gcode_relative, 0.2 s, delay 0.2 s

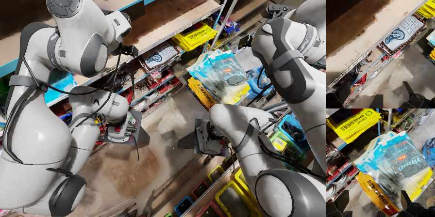R 360 -359 695, 46 1 -89, -2 -100 -2, 88. L 241 236 697, 45 0 -89, -1 -100 -1, 88. Camera -167 12 1167, 32 2 -95, 12 -99 2

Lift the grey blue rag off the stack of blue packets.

T1 G91 G1 X34.0 Y-24.8 Z-43.4 A3.0 B4.3 C-7.2 S88.4
